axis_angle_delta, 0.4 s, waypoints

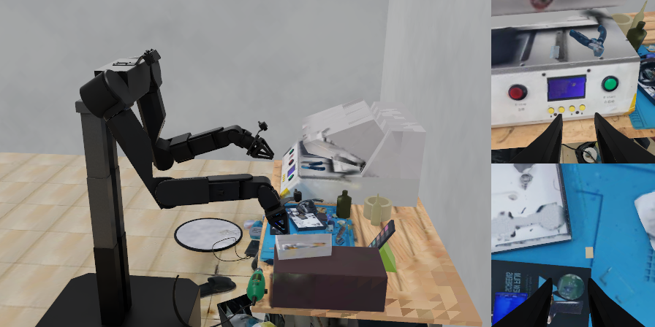R 572 -141 22, 43 6 -90, 15 -99 0, 37. L 498 240 151, 87 -3 -50, -4 -100 0, 33. Camera 625 -1760 846, -11 93 -34, 99 11 0

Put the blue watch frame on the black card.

right position: 0.0 3.0 3.2; rotation: -0.51 0.35 0.79 2.7; gripper: 3.6
left position: 0.0 0.0 0.0; rotation: 0.94 0.00 0.34 0.1; gripper: 3.4
